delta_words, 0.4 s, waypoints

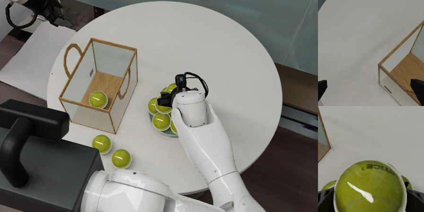R 63 1007 697, -12 70 71, 99 0 16, 64. L -307 858 900, 51 81 29, 48 0 -88, 87. Camera 1165, 1 84 54, 100 -1 0

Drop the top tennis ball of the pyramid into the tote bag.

R right 1 up 36 away 2 tipaway 1 close 41 L right 0 open 1
